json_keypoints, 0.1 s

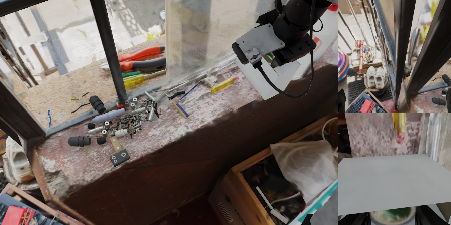R 384 -291 85, 14 4 -99, 95 28 15, 45. L 276 279 303, 83 2 -55, 3 -100 0, 98. Camera 40 5 616, 44 -10 -89, -23 -97 0
{"right": {"points": [367.2, -296.2, 203.2, 353.6, -300.2, 79.8, 414.8, -282.2, 89.3]}, "left": {"points": [176.5, 276.1, 369.1, 278.1, 219.7, 302.8, 274.8, 337.8, 302.7]}}

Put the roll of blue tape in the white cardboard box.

{"right": {"points": [374.5, -295.3, 190.9, 354.9, -301.0, 66.5, 428.5, -279.9, 78.0]}, "left": {"points": [176.5, 276.1, 369.2, 278.1, 219.7, 302.9, 274.9, 337.8, 302.8]}}
